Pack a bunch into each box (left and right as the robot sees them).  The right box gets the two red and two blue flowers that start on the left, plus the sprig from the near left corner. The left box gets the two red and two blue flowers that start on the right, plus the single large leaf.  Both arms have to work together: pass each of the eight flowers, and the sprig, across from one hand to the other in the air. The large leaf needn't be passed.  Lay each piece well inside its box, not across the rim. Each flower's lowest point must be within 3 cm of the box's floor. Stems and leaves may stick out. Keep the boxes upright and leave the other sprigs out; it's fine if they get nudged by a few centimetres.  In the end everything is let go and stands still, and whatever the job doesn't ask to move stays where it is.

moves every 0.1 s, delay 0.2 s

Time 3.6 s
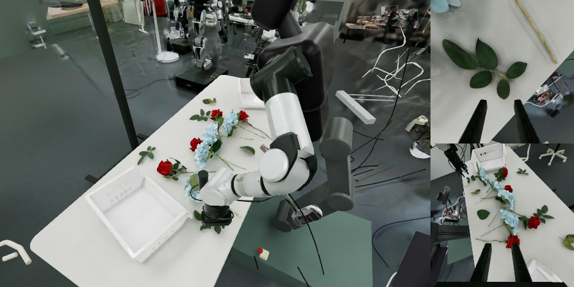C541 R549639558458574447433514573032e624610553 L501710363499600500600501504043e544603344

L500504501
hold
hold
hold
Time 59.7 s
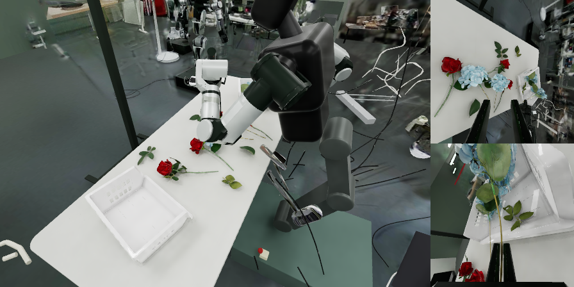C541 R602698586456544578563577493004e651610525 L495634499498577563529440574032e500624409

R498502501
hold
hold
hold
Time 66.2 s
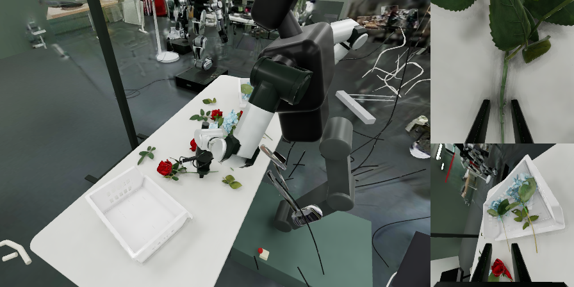C541 R606667584457551574564576486031e659576534 L481718442483598497485500599032e516632390

L500499500
L500498500
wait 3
L500499500500500500468
L500500500500500500468
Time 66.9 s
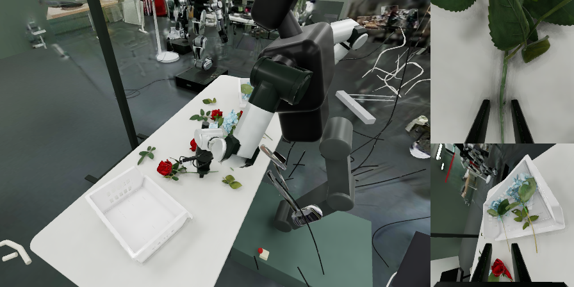C541 R606667584457551574564576486031e659576534 L481718442483598497485500599032e516632390

L500500500500500500481
hold
hold
hold
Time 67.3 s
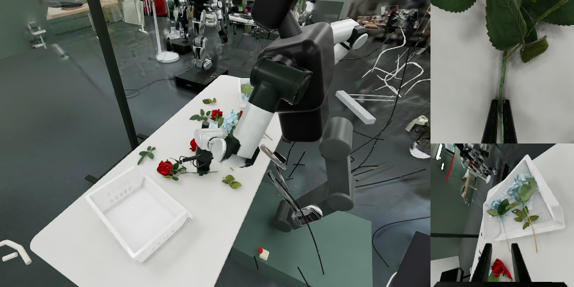C541 R606667584457551574564576486031e659576534 L481718442483598497485500599005e516632390

L500494500
L500488500
L500476500
L501468499
L500470500
L500477500
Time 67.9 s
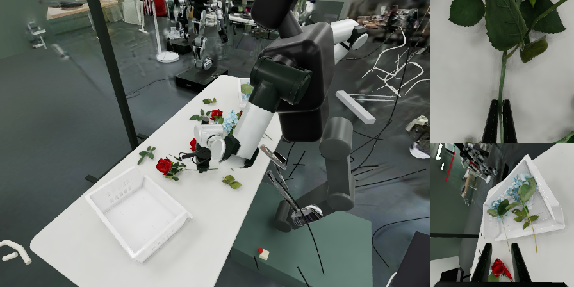C541 R606667584457551574564576486031e659576534 L481710442483598497485500599005e514631388

L501488499
L501496499
hold
hold
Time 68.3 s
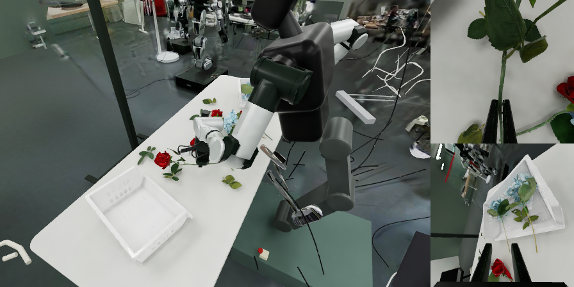C541 R606667584457551574564576486031e659576534 L481703443482598498486500599005e513630385

hold
L499496508503501499496e499500502
L493483531509505498496e493499509
L486463561517511498496e486498518
L482440585525516498496e481496526
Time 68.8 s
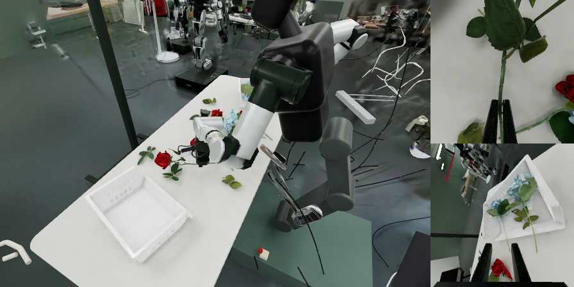C541 R606667584457551574564576486031e659576534 L481701445484599500487497599005e512629386

L484423593530519500496e479493529
L488412589531521502496e479491529
L494411576529520504496e482490528
L498422558524516504496e486491523
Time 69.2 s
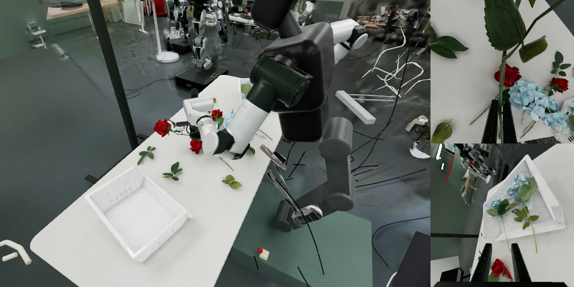C541 R606667584457551574564576486031e659576534 L475677477492592538511463592005e505627395

L500449534515510503496e491494515
L500478514506504502496e496497507
L500495504
L501499502
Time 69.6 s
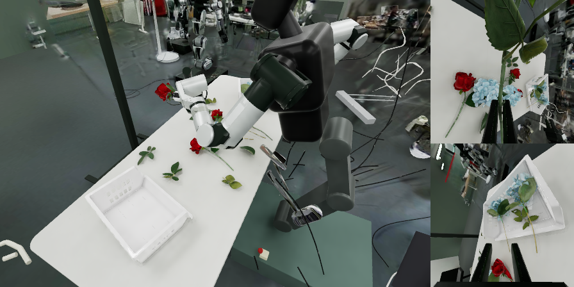C541 R606667584457551574564576486031e659576534 L474651496498578563529441575005e500624403

L501499502
L501499502
L501499502
hold
R495500498499499501500e500501500
R482502493498496504500e499505501
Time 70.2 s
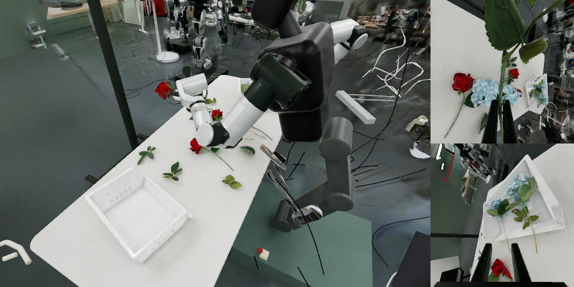C541 R606667584457551574564576486031e659576534 L474650497498577563530440574005e500624403

R464503487496492508500e498511502
R445503478494487511500e497517502
R431501469493483513500e495522503
R421497460492479515500e493526504
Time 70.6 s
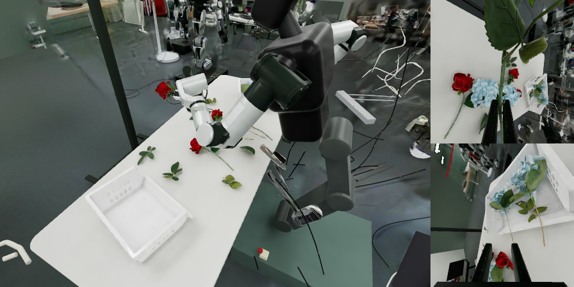C541 R596668580447551568560579487031e658579535 L474650497498577563530440574005e500624403

R415492451491476516500e490530505
R413487443491473515500e486533507
R415483436493470514500e482535508
R420478432495469512500e478536509
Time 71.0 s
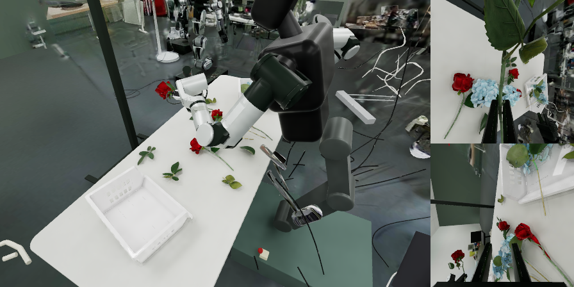C541 R565667561420545539547588493031e655589537 L474650497498577563530440574005e500624403

R428477429498469510500e474536510
R436475429501469508500e470535511
R445477433505470506500e466533511
R453478440509473505500e463530511
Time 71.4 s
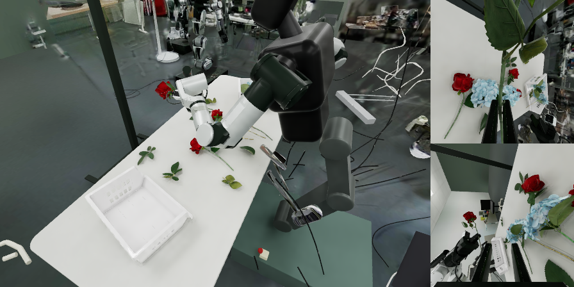C541 R535661532407535496535593506031e646602540 L474650497498577563530440574005e500624403

R459481448511476503500e461527511
R462484456515478502500e458524512
R464482466516483503500e457520511
R469484476517488502500e460515509
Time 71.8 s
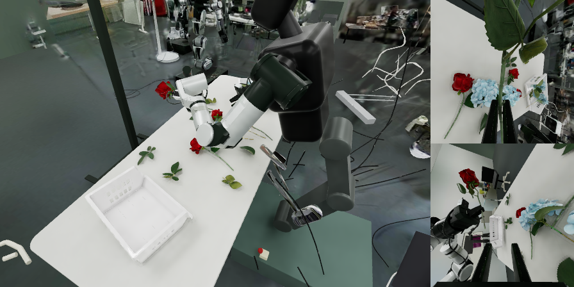C541 R519655509413536466526592530031e632613544 L474650497498577563530440574005e500624403

R471483484516491503500e462511508
R472482490515494503500e465508507
R476483494513497503500e469506505
R480483496510499504500e475504504
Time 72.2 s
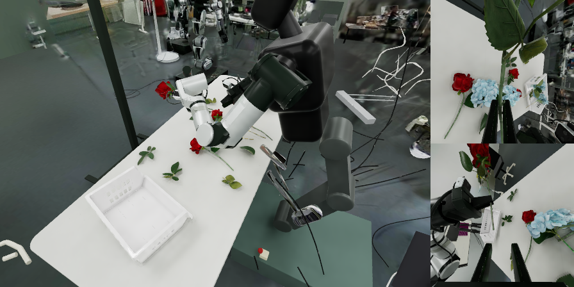C541 R507650500419544462519582554031e617619548 L474650497498577563530440574005e500624403

R485487498507499503500e482502503
R490491498504499502500e488501501
R495495499e494501500
R498498499
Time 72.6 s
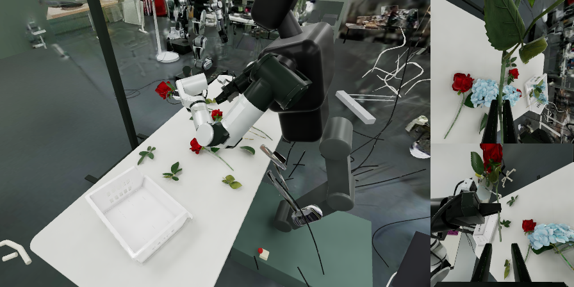C541 R501645499418546466515574565031e608620549 L474650497498577563530440574005e500624403

R499498499
R499498499
R499498499
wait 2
R490504498500500501500e492505496
R470515490501499503500e474514488
R456523481501497504500e460518483
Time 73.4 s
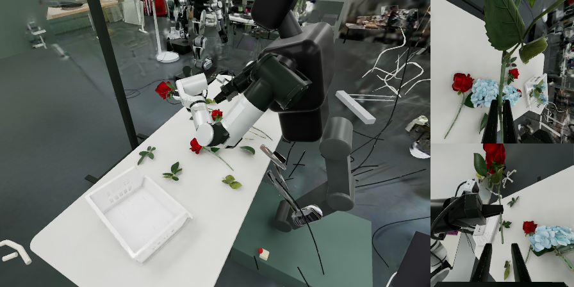C541 R499645499418546466514574566031e606621549 L474650497498577563530440574005e500624403

R463517479501496503500e464513485
R482506488e482505493
R495500496
hold
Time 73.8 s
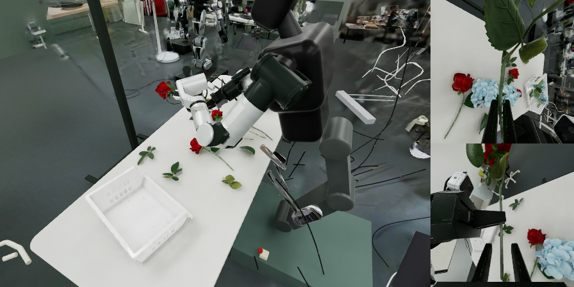C541 R486652493417543464509573567031e595626544 L474650497498577563530440574005e500624403

hold
hold
R500501500500500500469
R500500500500500500469
R500500500500500500482
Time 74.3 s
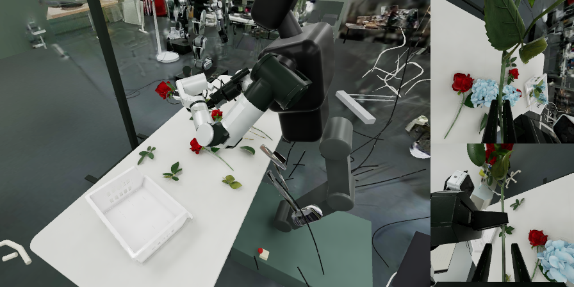C541 R485652493417543464509573567025e594626544 L474650497498577563530440574005e500624403

hold
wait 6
L500499499500500500528
L500498498500500500528
L500487492500500500520
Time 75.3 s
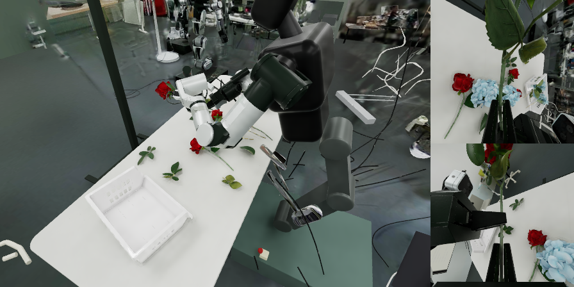C541 R485652493417543464509573567004e594626544 L474650497498577563530440574009e500624403

R500503502 L500477485
R500503502 L499464477
R500502501 L499456471
L498471482
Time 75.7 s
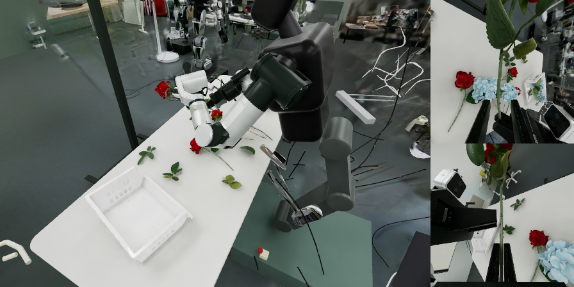C541 R485652493417542464508574567004e594626543 L475644493498577563530440574032e498623401

L498490495
hold
hold
R500501505500501501496e503500500
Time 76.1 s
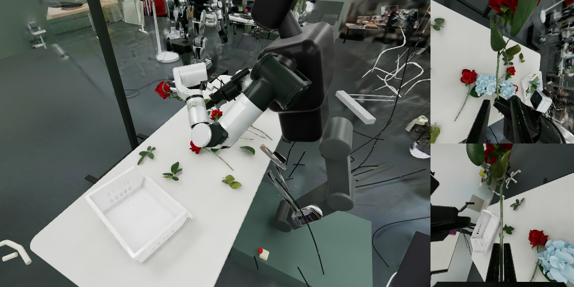C541 R485652493417543464509573567004e594626543 L475635488498577564530440574032e496620398

R499504518501504502496e508500501
R499510538503509502496e515499502
R502515558505513503496e523498503
R509519574508515503496e530497503
R519523587511517503496e536494502
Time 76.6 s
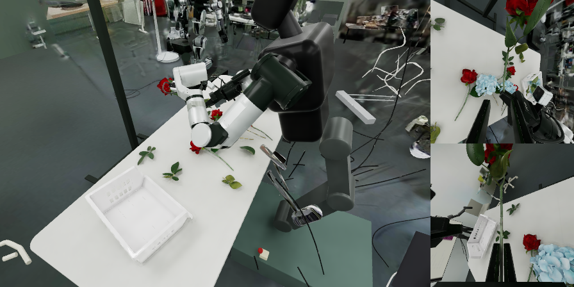C541 R484654502413540472511572568004e598626544 L475634487498577563530440574032e496620397

R530525595514517503496e540491502
R544527599517515501496e544488502
R558526600519513499496e546483501
R572524596521509496496e547479500
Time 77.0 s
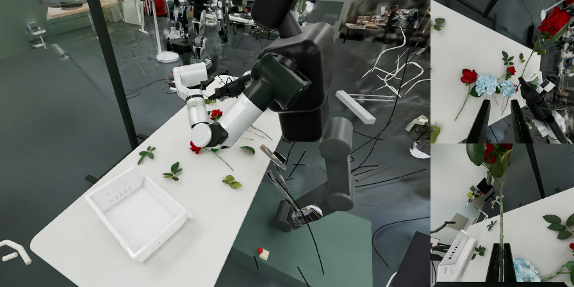C541 R492662537407537499523560576004e612623545 L475634487498577563530440574032e496620397

R584523588523505492496e547474499
R592521579522502488496e545470499
R599519567521498483496e542465499
R604516557519494479496e538462498
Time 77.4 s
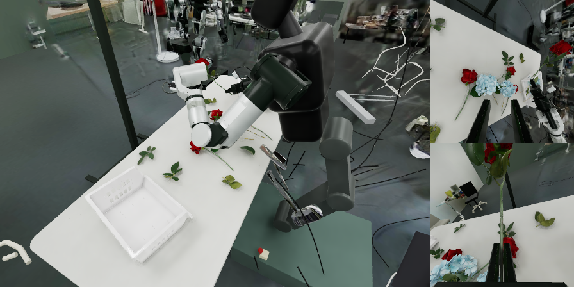C541 R520670575410538520533533588004e630615545 L475634487498577563530440574032e496620397

R609513548515492476496e534461498
R611510540512491473496e528459498
R611505533509491470496e523459499
R609500528506492469496e518460500
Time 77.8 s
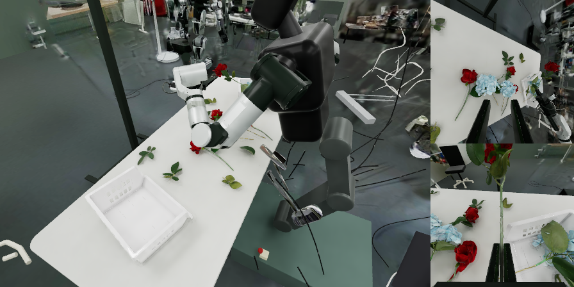C541 R562676596422558523528500596004e644600544 L475634487498577563530440574032e496620397

R605494523503494470496e513462500
R597488518501496472496e509465501
R587484514500497474496e506469501
R574482511499498476496e503474502
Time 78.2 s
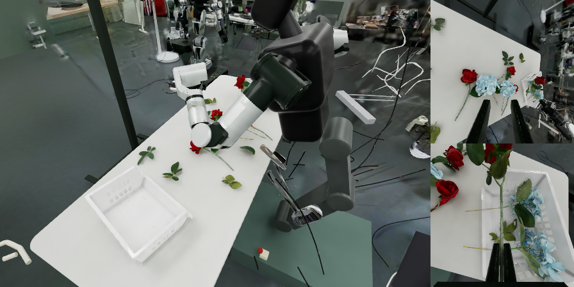C541 R604675607450584520514484598004e651586544 L475634487498577563530440574032e496620397

R559482508498499481496e501480502
R542484506499499486496e500485502
R525490504500500492496e500491501
R509495502e500496501
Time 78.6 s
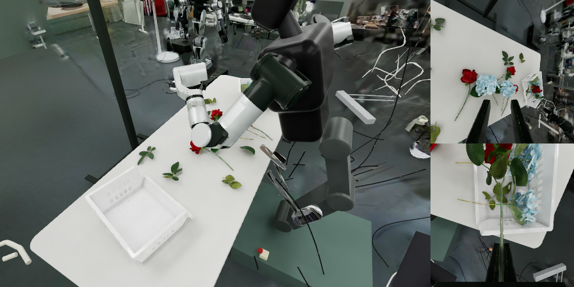C541 R632669611477596518506483598004e652576545 L475634487498577563530440574032e496620397

R502498501
hold
hold
hold
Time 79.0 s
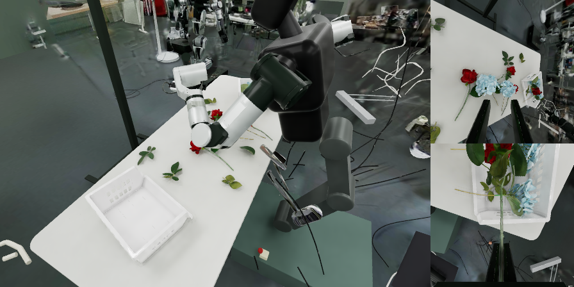C541 R636667612481596518505483598004e652575545 L475634487498577563530440574032e496620397

R500510498499500497496e497503504
R499532492498501491496e491511509
R494546489499500488496e487516513
R489536492500497492496e488513512
R491516497500497497496e493506506
R496503500
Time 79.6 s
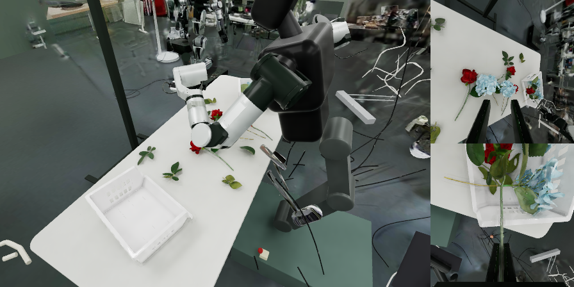C541 R637680609494598517505483598004e649578548 L475634487498577563530440574032e496620397

R498500501
hold
hold
hold
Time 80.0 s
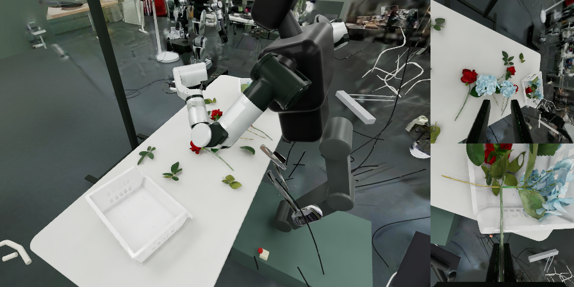C541 R635682608495598517503483599004e648579549 L475634487498577563530440574032e496620397

R499499500500500500528
R499497499500500500528
R501485497500500500521
R502473496500500500505
R503456497
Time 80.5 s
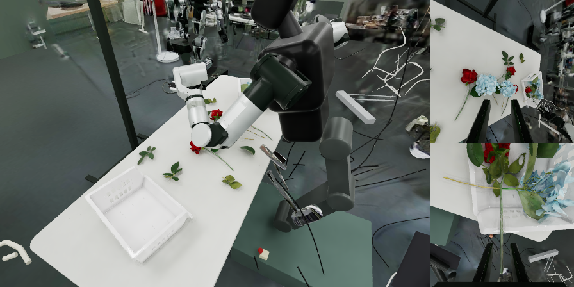C541 R634681608495598517503483599029e648577549 L475634487498577563530440574032e496620397

R504445497
R505465499
R506490499
R503500498
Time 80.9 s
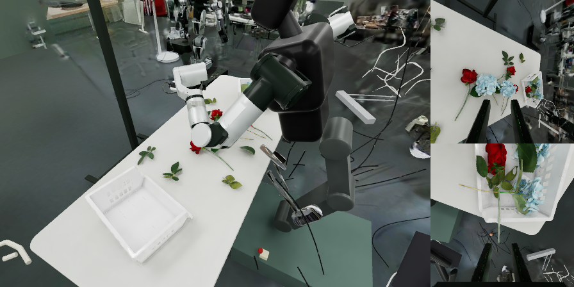C541 R634664608494598517502483599031e651566546 L475634487498577563530440574032e496620397

hold
hold
hold
hold
hold
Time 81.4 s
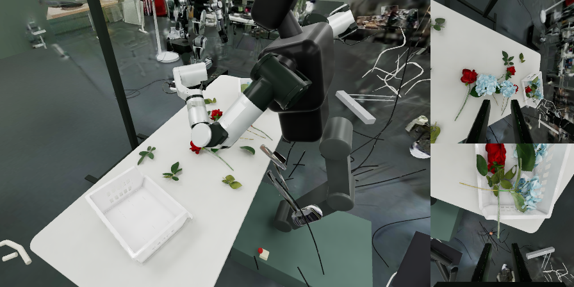C541 R635663607495598517502483599031e651564546 L475634487498577563530440574032e496620397

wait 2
L501506499499500500500e502502499
L504523495495501502500e507506498
L510547489489504504500e514513496
L520566484485507506500e521518495
L528577477482509507500e527521492
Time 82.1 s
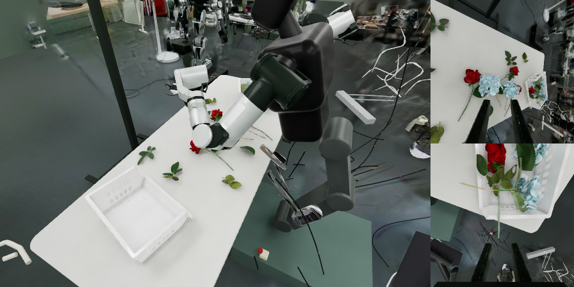C541 R635663607495598517502483599031e651564546 L475640486496580560533445577032e498622397

L538581471480512507500e532521491
L545579467480514507500e536521490
L550572466481516506500e538519490
L553562467483518506500e538516491
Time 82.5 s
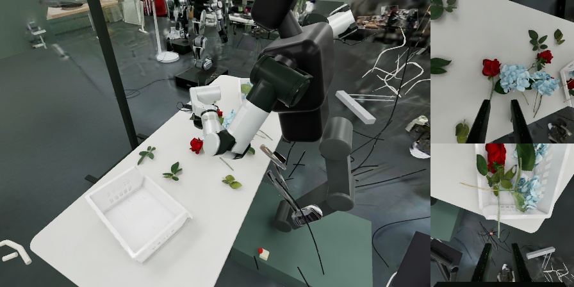C541 R635663607495598517502483599031e651564546 L487670476492592538550471581032e509629394

L552549470485517505500e535512491
L547537475488515504500e530509493
L536526482491512503500e524506495
L523515489495508501500e515503497
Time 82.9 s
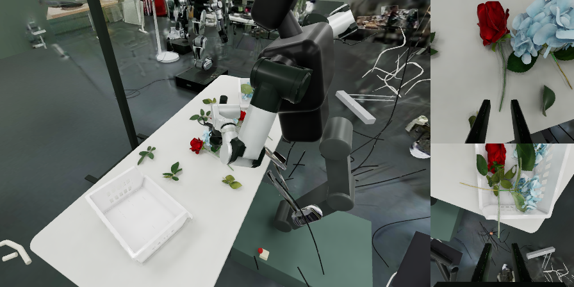C541 R635663607495598517502483599031e651564546 L506692464489598518570494571032e522635390

L511506495498503500500e507501498
L503502499
hold
hold
